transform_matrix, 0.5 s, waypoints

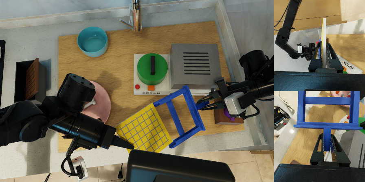R 368 -129 138, -29 81 -51, 80 50 33, 14. L 225 66 205, -19 -88 -44, 11 43 -90, 7. Camera 208 44 702, 30 4 -95, 13 -99 0
right matrix: -0.526 0.800 -0.289 0.368 0.314 0.498 0.808 -0.129 0.790 0.334 -0.513 0.138; gripper: 0.014
left matrix: -0.975 0.112 -0.194 0.225 0.224 0.428 -0.875 0.066 -0.014 -0.897 -0.442 0.205; gripper: 0.007

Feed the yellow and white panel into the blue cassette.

right matrix: -0.559 0.773 -0.299 0.367 0.280 0.515 0.810 -0.130 0.780 0.369 -0.505 0.132; gripper: 0.000
left matrix: -0.965 0.135 -0.225 0.210 0.262 0.459 -0.849 0.062 -0.011 -0.878 -0.478 0.210; gripper: 0.002
